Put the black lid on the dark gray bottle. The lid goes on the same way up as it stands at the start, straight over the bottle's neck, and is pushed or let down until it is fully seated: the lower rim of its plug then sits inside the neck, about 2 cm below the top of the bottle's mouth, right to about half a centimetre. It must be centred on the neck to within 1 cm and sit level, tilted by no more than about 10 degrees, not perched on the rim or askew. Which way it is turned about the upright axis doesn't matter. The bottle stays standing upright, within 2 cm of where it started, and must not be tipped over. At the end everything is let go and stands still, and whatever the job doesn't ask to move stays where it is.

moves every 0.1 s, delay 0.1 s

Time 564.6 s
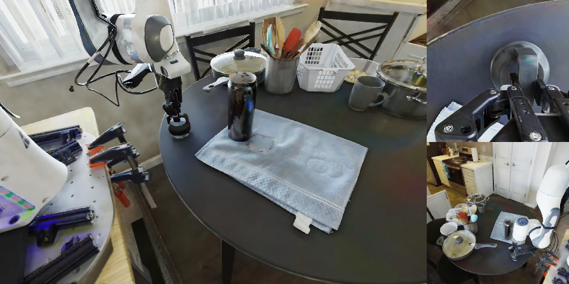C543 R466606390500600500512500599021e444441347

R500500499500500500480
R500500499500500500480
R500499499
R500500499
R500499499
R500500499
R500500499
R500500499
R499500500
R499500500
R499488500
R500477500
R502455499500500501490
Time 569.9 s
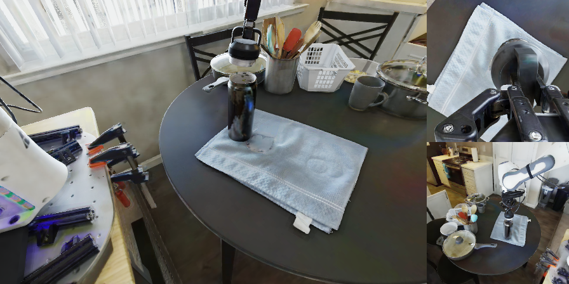C543 R520542384486599491510510599020e438430326

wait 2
R500503500500501499490
R501505500500501498490
R502506500
R502509500
R502511500
R502511500
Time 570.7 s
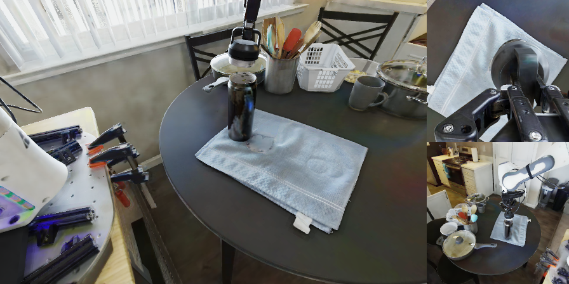C543 R520543385486599491510510599020e438431326

R502512500500501497490
R503513500500501497490
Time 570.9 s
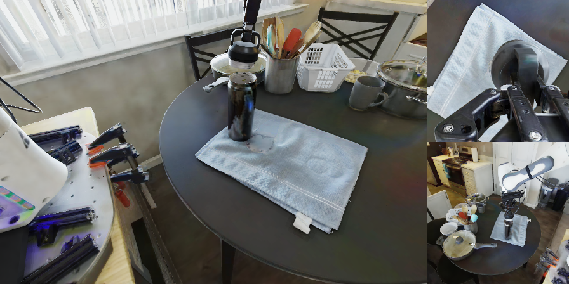C543 R519545385485599491510510599020e439431326

R503512499500501497490
R503512499500501497490
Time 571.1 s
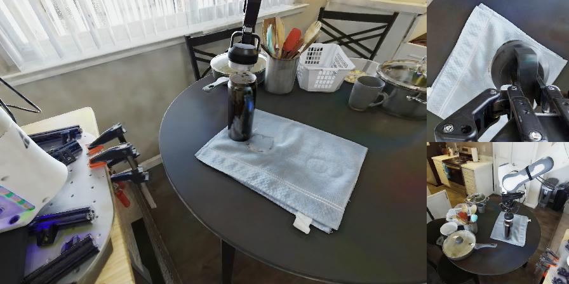C543 R519545385485599492510510599020e439431326

R504513498499501497490
R504512498499501496490
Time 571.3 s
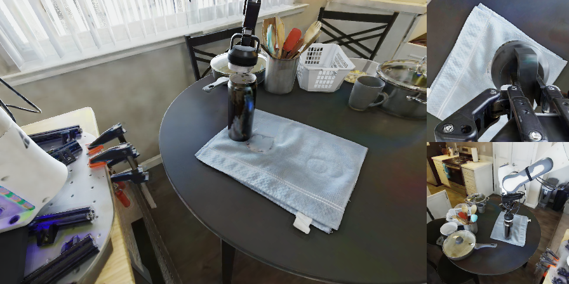C543 R519547385485599492510509599020e440431326

R504513498499501496490
R504513497499501496490
